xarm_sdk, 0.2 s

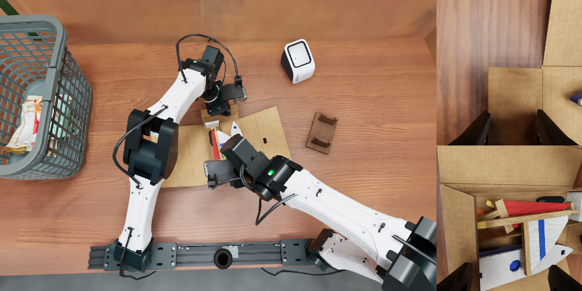R 248 -16 100, 40 26 -88, 88 13 45, 54. L 450 -6 34, 1 -43 -90, -99 -15 7, 31. Camera 60 30 793, 33 -1 -95, -3 -100 0
right.set_servo_cartesian([247.9, -16.4, 100.5, 152.9, -10.4, 103.6])
right.set_gripper_position(474)
left.set_servo_cartesian([449.8, -6.2, 33.6, 175.8, -25.2, -79.3])
left.set_gripper_position(272)

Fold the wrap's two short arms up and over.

right.set_servo_cartesian([241.1, -21.9, 93.7, 154.7, -9.7, 103.3])
right.set_gripper_position(470)
left.set_servo_cartesian([446.1, -8.0, 32.6, 174.9, -25.1, -79.1])
left.set_gripper_position(230)
